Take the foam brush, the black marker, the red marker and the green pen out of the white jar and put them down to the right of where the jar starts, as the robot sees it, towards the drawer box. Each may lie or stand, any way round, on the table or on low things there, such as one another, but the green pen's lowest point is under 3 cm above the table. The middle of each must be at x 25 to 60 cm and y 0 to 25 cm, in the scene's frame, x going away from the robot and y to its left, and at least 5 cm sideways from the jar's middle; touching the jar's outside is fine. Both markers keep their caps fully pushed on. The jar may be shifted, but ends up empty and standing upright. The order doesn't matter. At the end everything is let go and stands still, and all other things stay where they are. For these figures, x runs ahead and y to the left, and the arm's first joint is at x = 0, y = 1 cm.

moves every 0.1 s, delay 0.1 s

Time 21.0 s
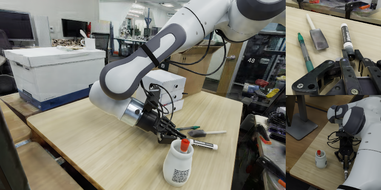C523 R545580351591538483482500402017e572480365

R499498503501500500513
R500497501501500500506
R500498501
R500498502
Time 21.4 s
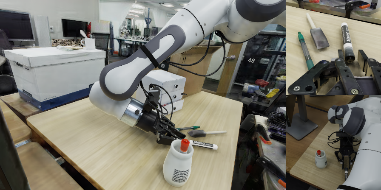C523 R545580351591538483482500402030e572481365

R501498502
R501499501
hold
hold
hold
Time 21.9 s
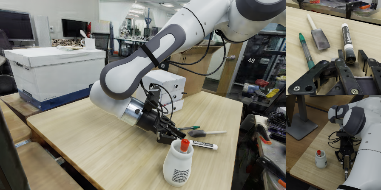C523 R545580352591538483482500402030e572480365

R498493501501500503500
R496486501501500506500
R493467500503500514500
R491455497503500520500
R494453487505500529500
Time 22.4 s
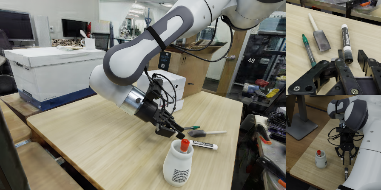C523 R542572352585551485482501402030e578466365

R497460478507500533500
R501470472508501535500
R501471471507500535500
R498471473507500535500
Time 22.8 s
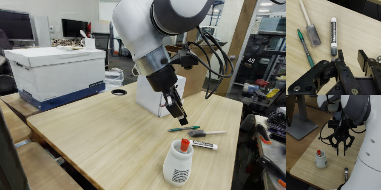C523 R538555343551585492482502402030e602430355

R498471473507500535500
R497473469507500535500
R496476467507500535500
R493488463506500531500
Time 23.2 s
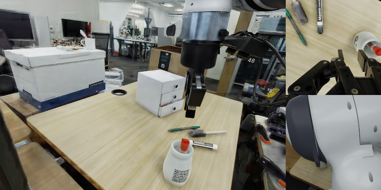C523 R535542331502600503481504402030e632414327

R491496463505500527500
R491503472503501518500
R493503483502501511500
R496501494501500504500
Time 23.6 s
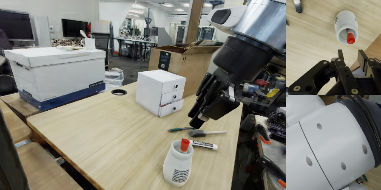C523 R532540318469594510480503402030e648415313

R497500499
hold
hold
hold
